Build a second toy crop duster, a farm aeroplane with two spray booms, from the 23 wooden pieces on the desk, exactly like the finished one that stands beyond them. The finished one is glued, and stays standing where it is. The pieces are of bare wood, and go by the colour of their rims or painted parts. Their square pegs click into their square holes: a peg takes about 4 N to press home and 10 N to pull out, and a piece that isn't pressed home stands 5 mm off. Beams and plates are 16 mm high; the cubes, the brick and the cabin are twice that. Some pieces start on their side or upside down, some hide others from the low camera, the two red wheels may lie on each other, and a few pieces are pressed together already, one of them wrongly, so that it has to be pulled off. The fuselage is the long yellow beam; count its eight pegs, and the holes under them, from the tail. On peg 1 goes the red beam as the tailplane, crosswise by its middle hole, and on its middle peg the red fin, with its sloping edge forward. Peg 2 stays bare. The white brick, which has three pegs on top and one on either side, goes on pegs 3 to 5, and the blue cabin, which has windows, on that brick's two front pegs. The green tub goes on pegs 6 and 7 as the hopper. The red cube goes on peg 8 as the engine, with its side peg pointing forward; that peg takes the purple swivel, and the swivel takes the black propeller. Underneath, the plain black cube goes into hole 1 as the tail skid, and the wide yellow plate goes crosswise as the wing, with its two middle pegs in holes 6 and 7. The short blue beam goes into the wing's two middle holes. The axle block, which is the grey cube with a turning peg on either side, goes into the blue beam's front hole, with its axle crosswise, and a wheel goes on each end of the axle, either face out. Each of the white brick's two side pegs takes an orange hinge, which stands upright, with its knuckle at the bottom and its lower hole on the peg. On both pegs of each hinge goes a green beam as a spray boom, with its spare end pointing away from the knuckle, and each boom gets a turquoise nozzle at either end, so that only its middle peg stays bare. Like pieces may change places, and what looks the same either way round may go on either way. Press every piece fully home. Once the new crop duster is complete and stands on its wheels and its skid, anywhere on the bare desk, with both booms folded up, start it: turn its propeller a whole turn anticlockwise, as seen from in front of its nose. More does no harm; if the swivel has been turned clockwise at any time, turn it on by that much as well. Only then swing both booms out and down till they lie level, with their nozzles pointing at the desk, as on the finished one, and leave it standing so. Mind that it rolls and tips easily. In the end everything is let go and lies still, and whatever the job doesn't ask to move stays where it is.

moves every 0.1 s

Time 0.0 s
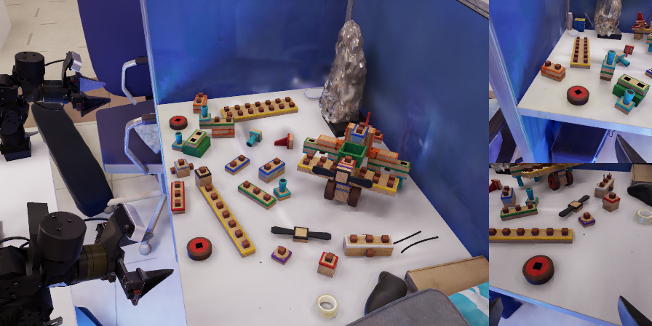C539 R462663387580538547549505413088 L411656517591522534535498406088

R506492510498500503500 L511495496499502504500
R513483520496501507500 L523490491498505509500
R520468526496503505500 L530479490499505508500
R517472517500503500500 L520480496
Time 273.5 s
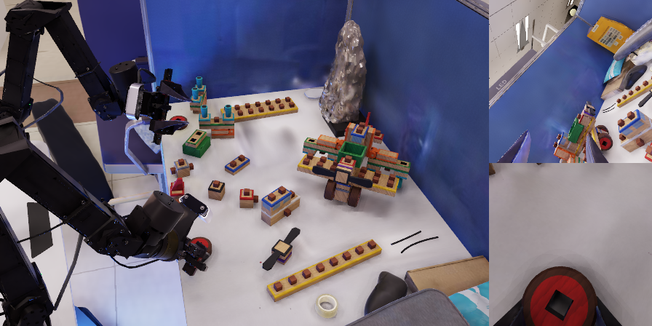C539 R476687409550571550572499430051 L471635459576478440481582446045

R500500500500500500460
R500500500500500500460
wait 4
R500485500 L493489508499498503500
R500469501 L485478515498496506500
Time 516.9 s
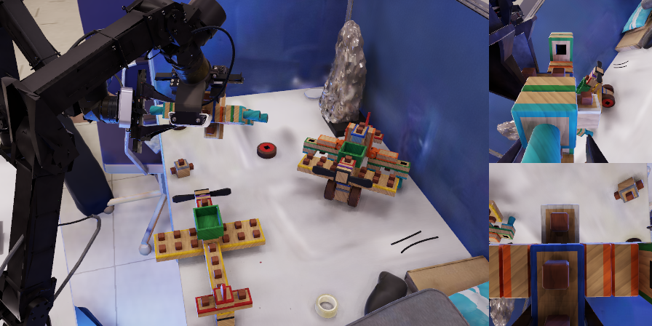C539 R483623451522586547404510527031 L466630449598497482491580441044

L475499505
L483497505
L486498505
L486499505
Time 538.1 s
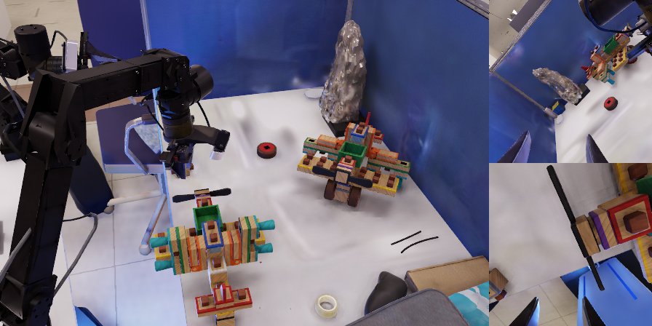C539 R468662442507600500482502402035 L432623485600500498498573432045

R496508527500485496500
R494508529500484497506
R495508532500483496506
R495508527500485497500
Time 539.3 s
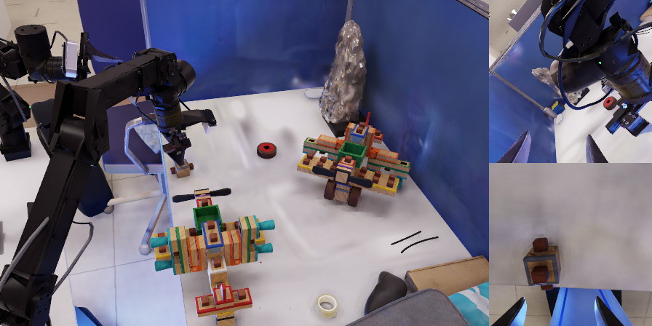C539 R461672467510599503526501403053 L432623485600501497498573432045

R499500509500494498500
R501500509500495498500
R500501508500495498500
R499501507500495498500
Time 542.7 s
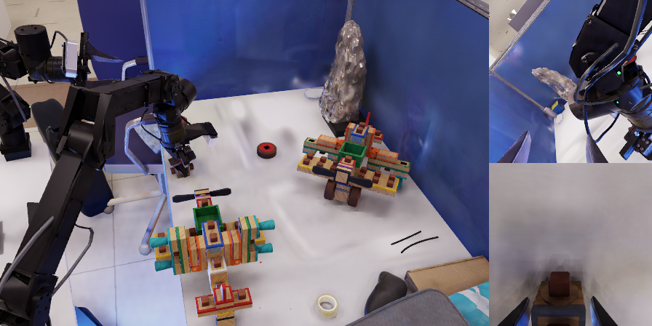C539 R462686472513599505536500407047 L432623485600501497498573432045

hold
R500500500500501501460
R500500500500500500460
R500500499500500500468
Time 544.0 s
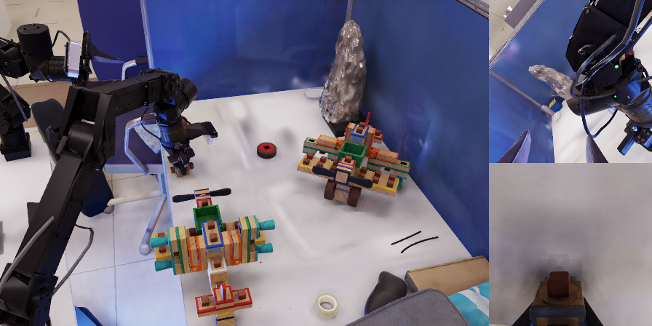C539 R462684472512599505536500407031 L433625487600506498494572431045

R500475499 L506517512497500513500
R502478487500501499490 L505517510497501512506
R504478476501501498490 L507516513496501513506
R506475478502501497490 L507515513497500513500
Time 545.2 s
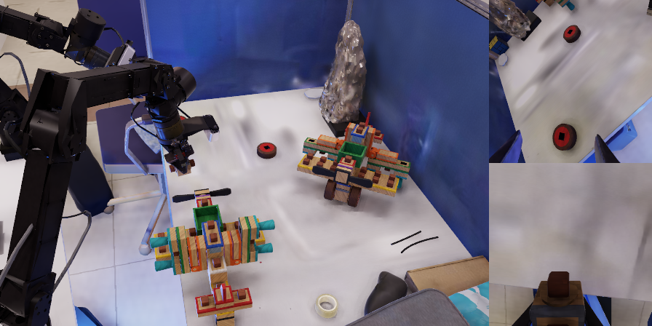C539 R465670454517598508532502405031 L441645503584554497464552423057

R502498500 L508527520496502521505
L508526519496502521500
L508526519496501521505
L507527519496501521500
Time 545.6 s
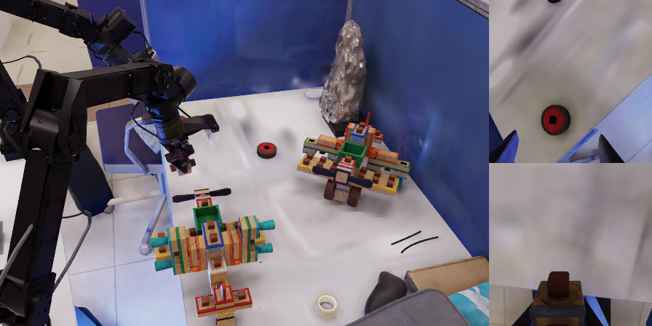C539 R465669454518598508533502406031 L446656513564577494451534420064

L506527520496501521505
L506526519496502521500
L505524517496502519505
L503521514496501517500
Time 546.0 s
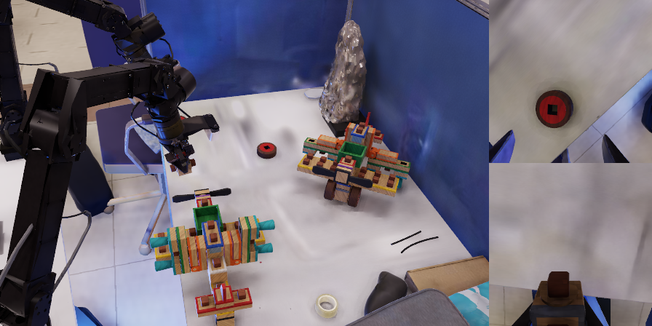C539 R465669454518598508533502406031 L449666521543590490445517419069

L501517511497501514500
L499509506498501509500
L499507505499501508500
L500507506499501507500
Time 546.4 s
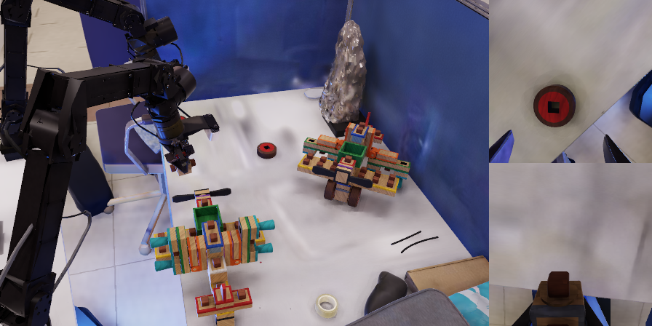C539 R465669454518598508533502406031 L450669523534593487443509418070

L500509507499501507500
L498508505499501507500
L498506505500501506500
L499505504499501506500
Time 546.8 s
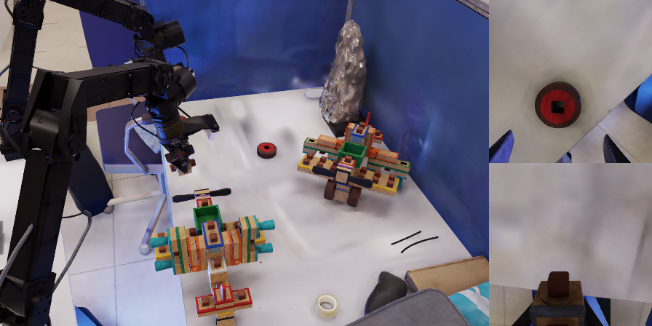C539 R465669454518598508533502406031 L451672526527595486443504418070

L499505505499501506500
L498505504499501506500
L497503501500501504500
L496501500
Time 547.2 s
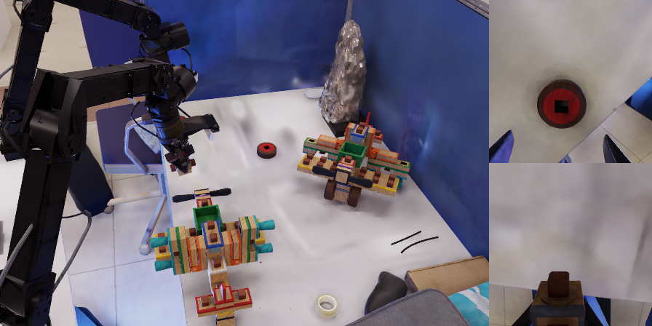C539 R465669454518598508533502406031 L452674527522596485443500418070

L497500500
L497500499
L497500499
L497500499
L498500499
hold
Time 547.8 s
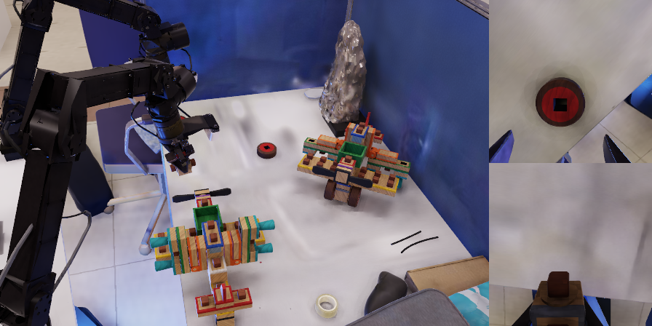C539 R465669454518598508533502406031 L451674527521597485442500418070

hold
hold
hold
L502510499
L504518498
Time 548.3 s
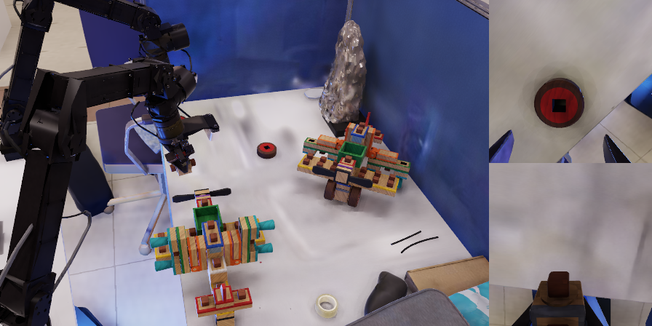C539 R465669454518598508533502406031 L451675527521597485442500419070

L505521498
L505518498
L505515499
L504513499
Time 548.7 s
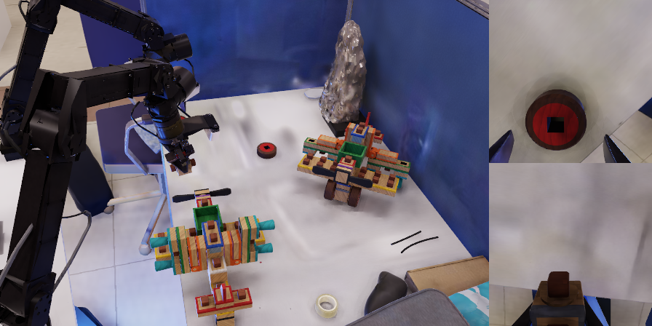C539 R465669454518598508533502406031 L453681526521597485441500419070

L503512499
L503510499
L503510499
L502509500
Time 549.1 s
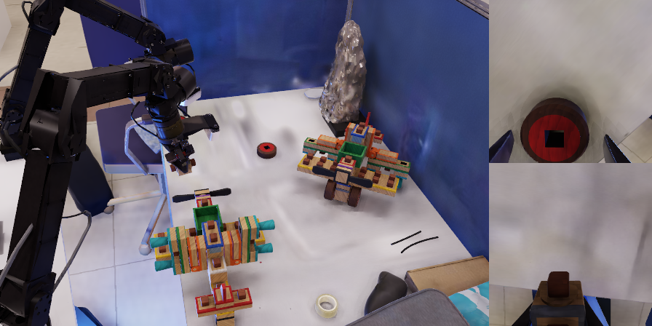C539 R465669454518598508533502406031 L453685525521597485441500419070

L502510500
L501507500
L501505500500499500496
L501503500
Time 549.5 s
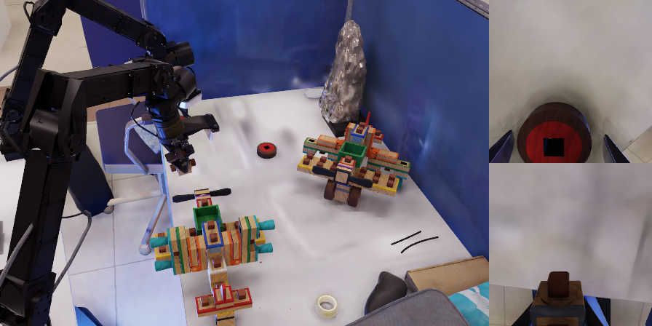C539 R465669454518598508533502406031 L454686525521597485441501419068

L501502500
L500502499
L500502500
L500502500
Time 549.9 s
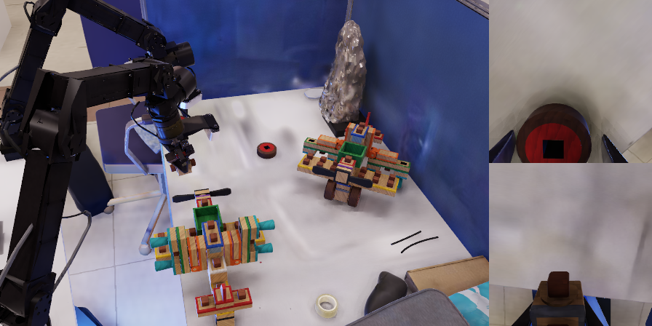C539 R465669454518598508533502406031 L454687525521597485441500419067

L500501500500499500460
L500501500500500500460
L500500500500500500460
L500500500500500500460
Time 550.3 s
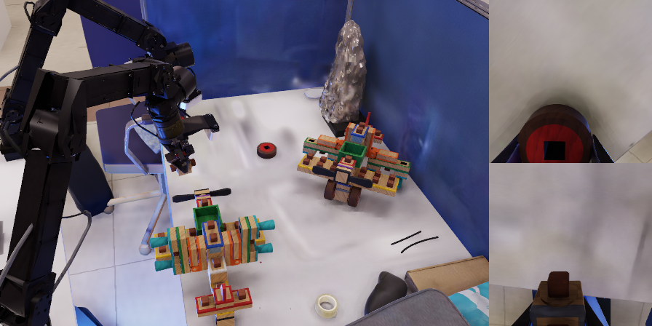C539 R465669454518598508533502406031 L454687525521597485442500419051

L500500500500500500460
L500500500500500500460
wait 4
R503496500500497493490 L500485499
R506492499500494485490 L500470499
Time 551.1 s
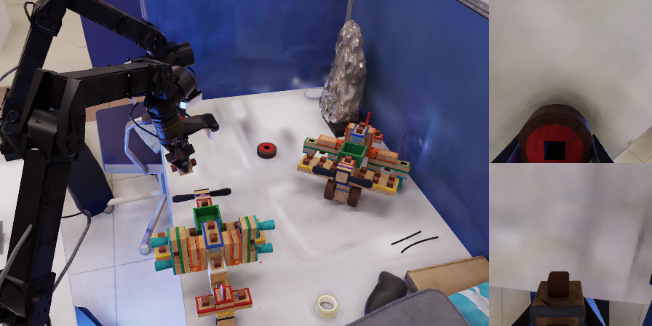C539 R466668454523597508535500406031 L454685525520597485442500419051

R505493500500494487490 L500472499
R505493502500494487490 L502472491497495501490
R506494500500494485490 L503472482494491503490
R506494499500495486490 L504473480493491502490
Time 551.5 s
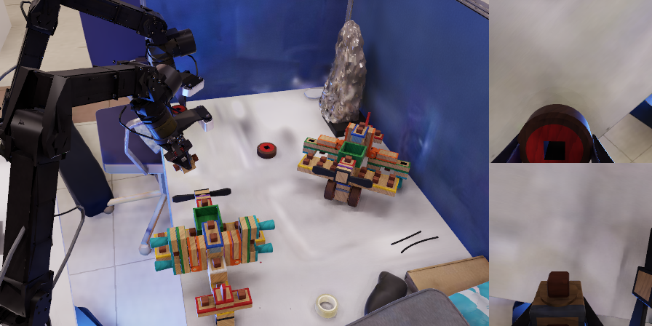C539 R468666454539592511541493409031 L455675522520597484446497416051

R506492501500494485490 L506474476491489502490
R508491501500493484490 L507475472490486503490
R506492501500494486490 L507479474491488503490
R507491502500494485490 L506481473489488504490
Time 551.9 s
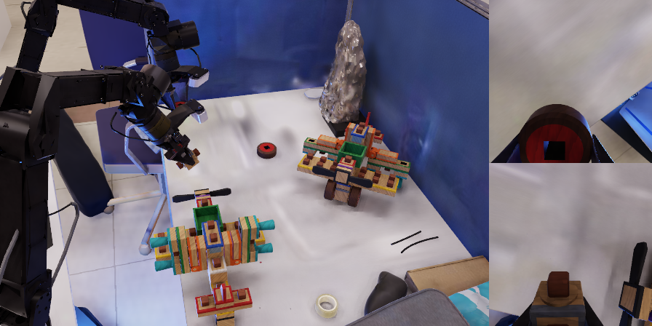C539 R470663453551585514546486412031 L458668514520596478457488410051

R507491500500493483490 L508480472489486504490
R506492501500494485490 L507482474490488503490
R507491502500494485490 L507481472490487503490
R507490502500494483490 L507480472489485504490
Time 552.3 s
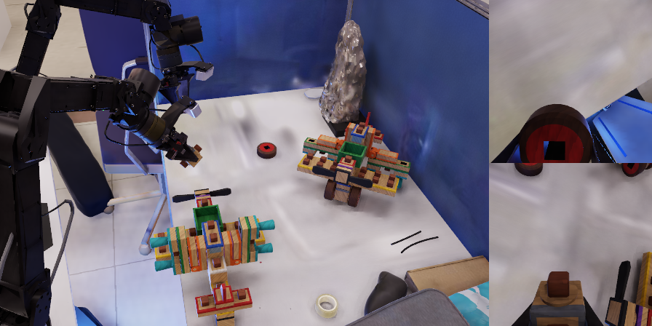C539 R472660453566573518550476417031 L462660504520593471474476406051

R506491501500495486490 L507482475490488504490
R506490502500494485490 L507481473489488504490
R507489501500493483490 L507480472489486505490
R506490502500494485490 L506481474490488504490
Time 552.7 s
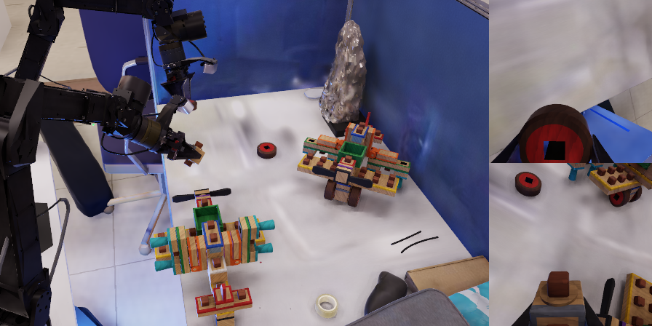C539 R474658452576560524552465422031 L465653494521591463490465407051

R506489503501494485490 L507480473490487503490
R507488502501494483490 L508480472489485504490
R506490502501495485490 L508482475490488503490
R506487503501494485490 L508481474490488504490
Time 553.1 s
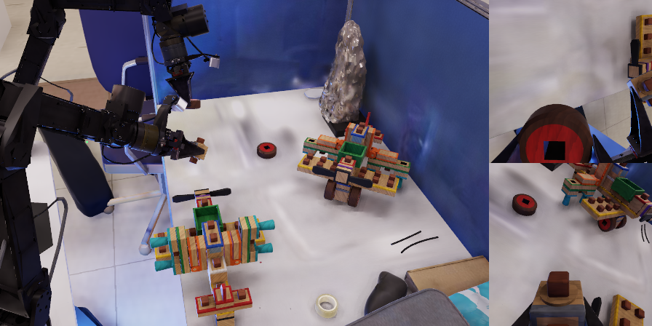C539 R476655452584546530551456426031 L468647485524587458506455411051

R505487502501493483490 L509479473489486505490
R505488502501495485490 L507481475490488504490
R506487502502495485490 L506480474490488503490
R506488502502494485490 L507481476491487504490
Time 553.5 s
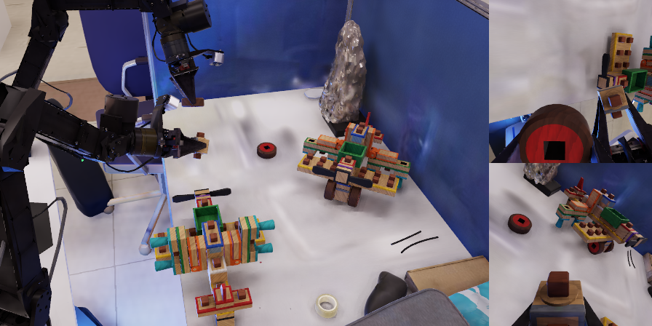C539 R477652452588532536548448429031 L471641477527584453520448417051

R505490501501494486490 L508481475491488503490
R502493503501496491490 L505488484493493502490
R501495504501496493490 L505490488494494501490
R501497503500496494490 L506490489495494501490
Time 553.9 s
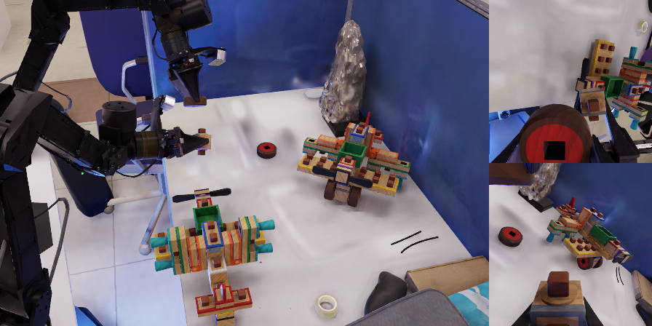C539 R479649452589521540544442431031 L473637471529582450531443424051

R501498503500496494490 L506488487495494500490
R502497503501496494490 L504490488496495500490
R501498503501497495490 L504491491496496500490
R500498503501497496490 L504491493497497500490
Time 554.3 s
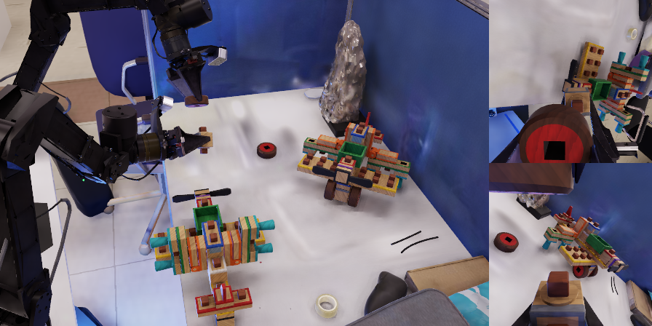C539 R480648452589515542542439433031 L474634467531580449537440429051

R500499502501497496490 L504492493497497500490
R500500502501497496490 L502493492497497501490
R500499502501497496490 L501493492497497500490
R500499503501498498490 L501495495
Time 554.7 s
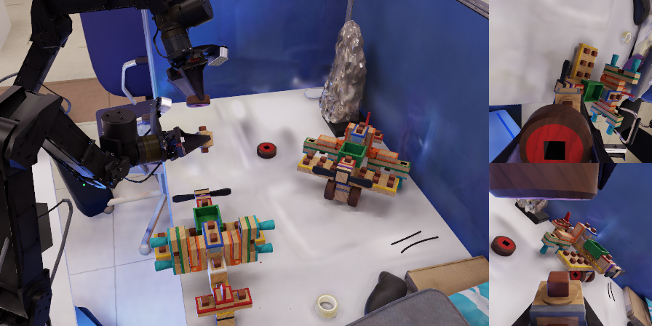C539 R480647452589510544540436434031 L475633464532579448541439432051

R499500503 L501496498
R499502503 L501494500
R499502503 L501495500
R499501502 L500494500
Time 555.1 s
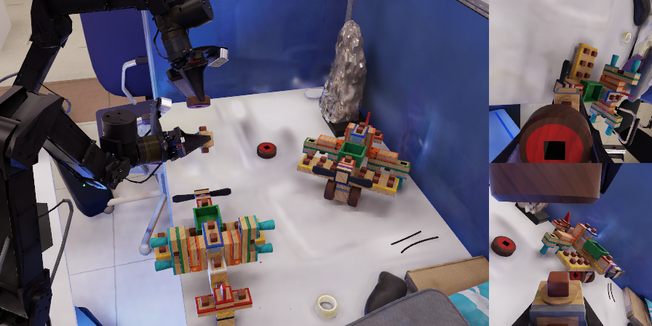C539 R480647452589510545540436434031 L475633464532579448541439433051

R499500502 L500494500
L500495500
L500497500
hold
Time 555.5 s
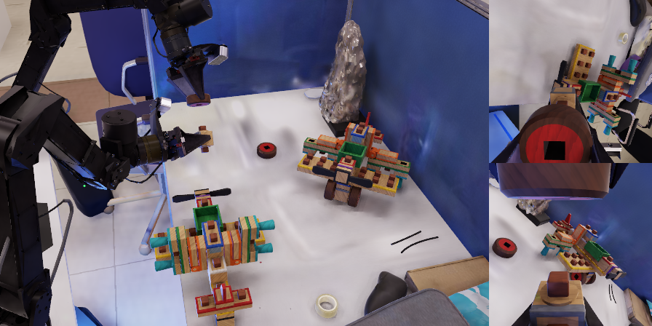C539 R480647452589510545541437434031 L475632464533578448540438433051

hold
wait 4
L502507494
L503512490500501500490
L503513488
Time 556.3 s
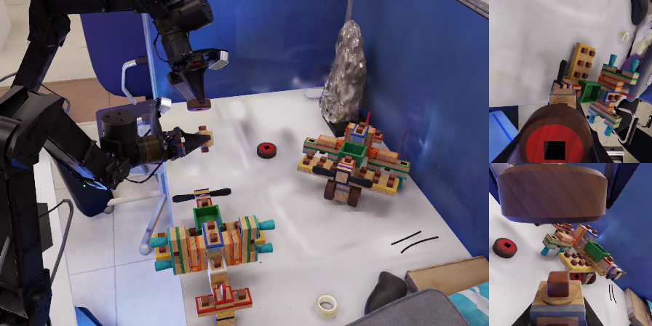C539 R480647452589510545541437434031 L476635462533578447540438433051

L503510490500501499490
L503509492
L503506494
L503506494501500498490
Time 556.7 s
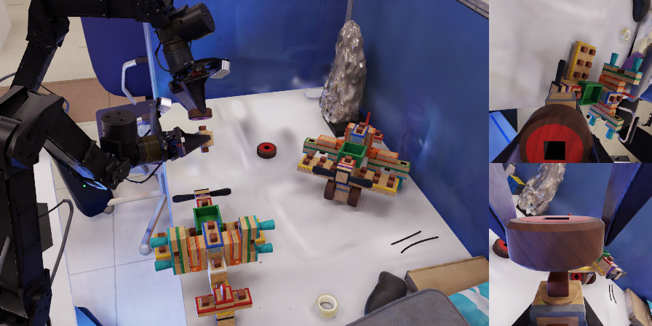C539 R480647452589510545541437434031 L476638459533578446539437433051

L502506495
L502504496
L502504497
L502504497
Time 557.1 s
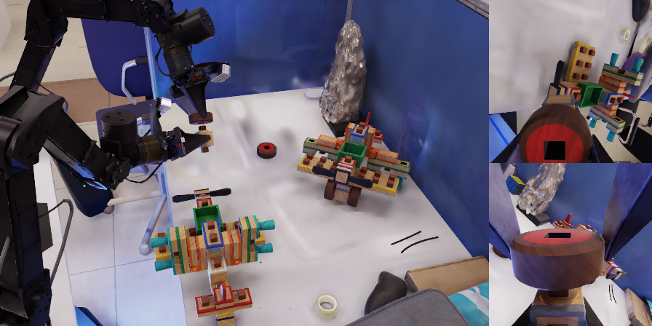C539 R480647452589510545541437434031 L476639457533577446538436433051

L502504498
L501502498
L501502500
L501502500
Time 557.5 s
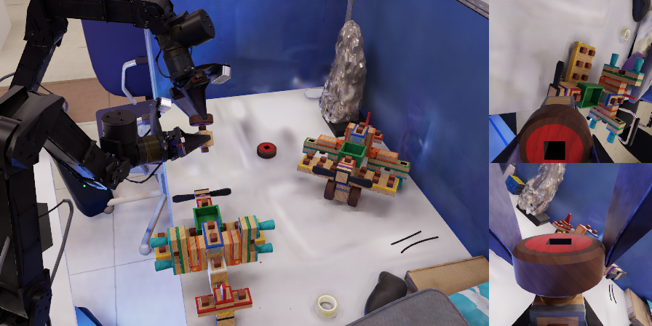C539 R480647452589510545541437434031 L477640457534577446538436433051

hold
hold
hold
L500501501501499501490
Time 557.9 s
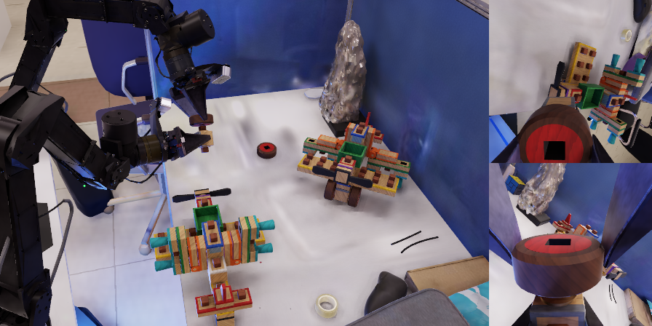C539 R480647452589510545541437434031 L477640457534578447538437433051

L500501500
L500502499
L499504498
L500504499
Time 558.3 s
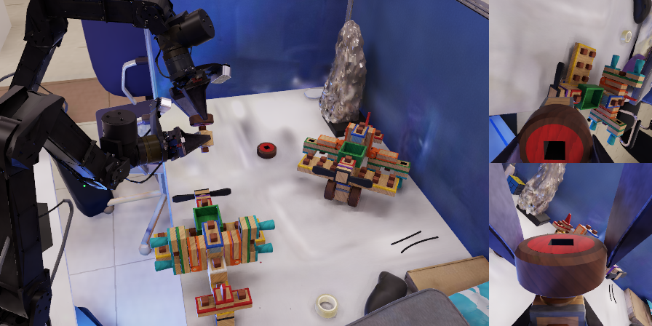C539 R480647452589510545541437434031 L477640456534578447539437432051

L500504499
L500504499
L500504499
L501503499
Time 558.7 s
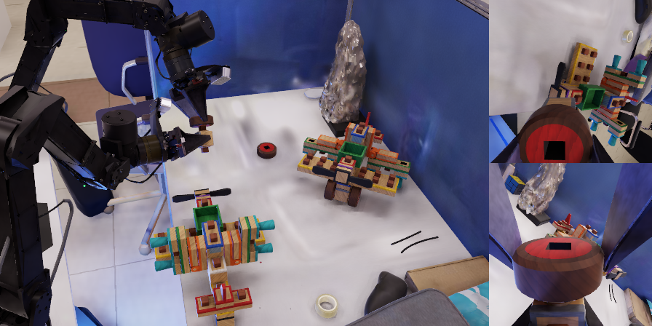C539 R480647452589510545541437434031 L477641456534578448539438432051

L501504498
L501505497
L500504497
L500503497
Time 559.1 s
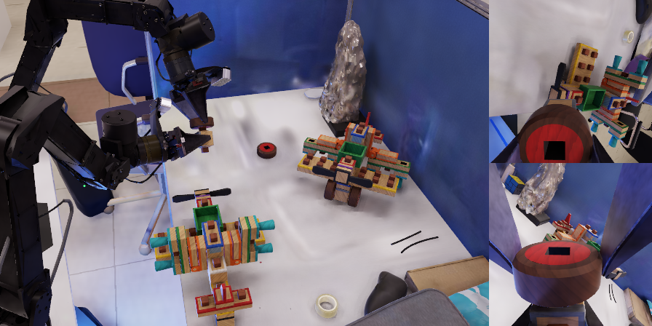C539 R480647452589510545540437434031 L477641456534578448539438432051

L500502498
L500502499
L500502499
L500502499
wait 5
R500496502501499499490 L499504496499501501490
R499493503503498499490 L498508494
R498488506505497498490 L497510493499501503490
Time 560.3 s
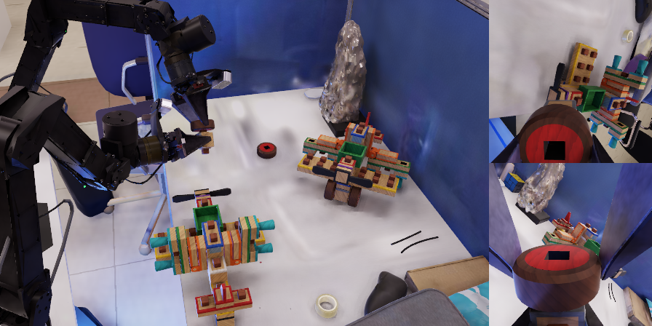C539 R480648452589510545540436434031 L477643455534578447539437433051

R496482510507496497490 L495511492500502504490
R495477512509495497490 L493510492500502505490
R494475513509495497490 L492511492500502505490
R494474514510494496490 L492511493501502505490
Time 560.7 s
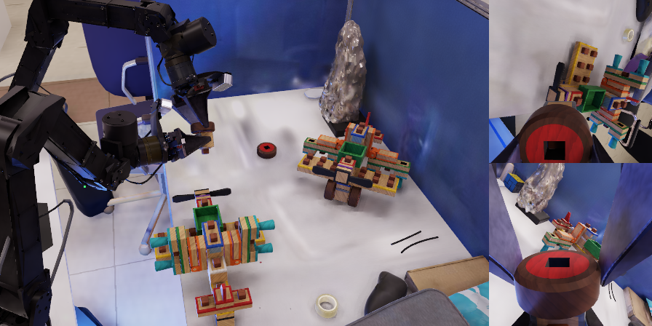C539 R480648452589510545540437434031 L477643454533578446539437433051

R494472514511494496490 L491512492501503506490
R494474514510494496490 L491512493501502505490
R494476513509494497490 L492511493501502505490
R495481510507495497490 L494507496501501503490
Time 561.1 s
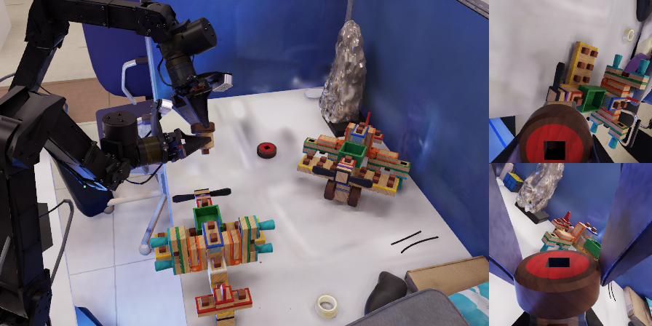C539 R480648452589510544540437434031 L477643454533578446539437433051

R496485508505496498490 L495504498
R497488507504497498490 L496503499501501502490
R497489506503497498490 L496502499
R498491505502497499490 L496501500501500501490
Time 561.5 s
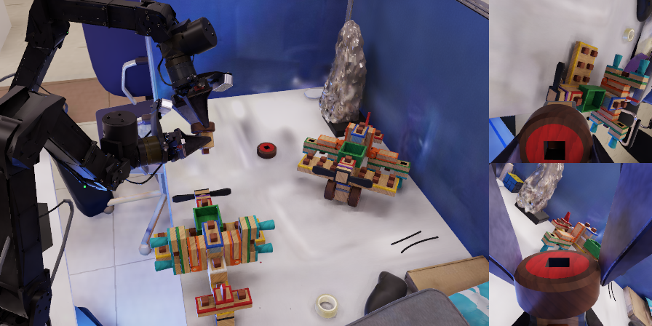C539 R480648452589510544540437434031 L477643454533578446539437433051

R498494504501498499490 L497500501
R499497503 L498498502501500500490
R500499501500499500490 L499496503
R500501500499499500490 L499495503501499499490
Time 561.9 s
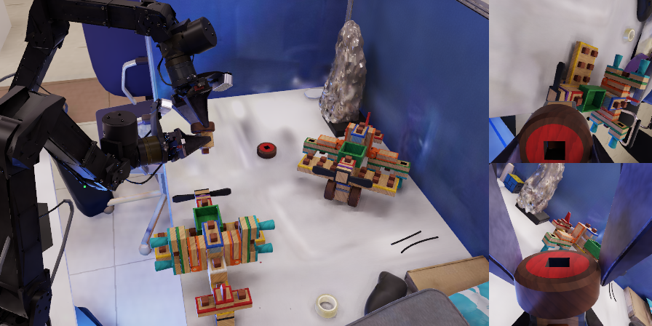C539 R480648452589510545540437434031 L477643454533578447540437433051

L499496503
L500496503
L500496503
L500496503
L499496502
L499496503
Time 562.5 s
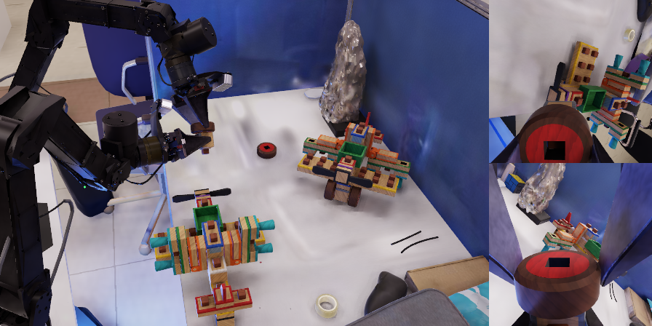C539 R480648452589510545541437434031 L477643454533578447540437433051

L500496502
L500497502
L500498502
L500498501
L500498501
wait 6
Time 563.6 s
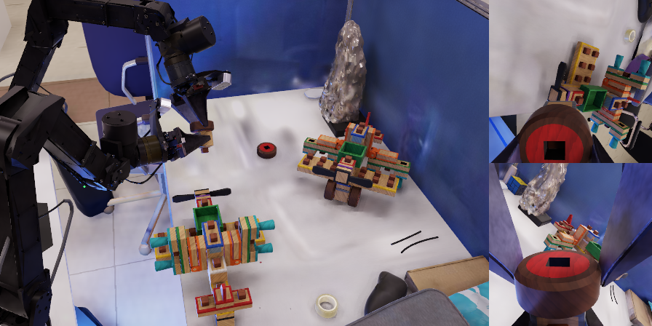C539 R480647452588510546541437434031 L477643455533578447540438433051

L501499500500500499516
L501499500500500499516
L501499500500500499514
R499494504503499499490 L500504499
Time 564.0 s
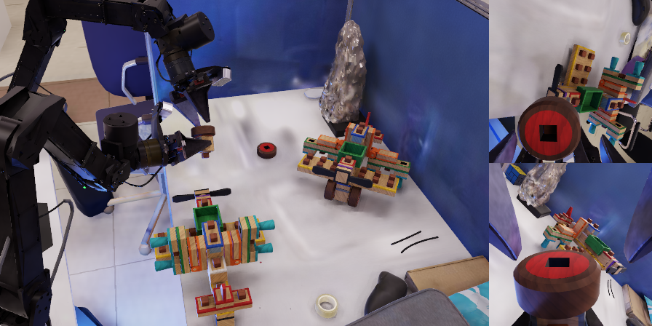C539 R480650451589513544541434436031 L478641455536577447539437433065

R499492504504499499490 L499506498
R499493504504499499490 L499505499
R499495503 L499505499
R499497503 L497499503
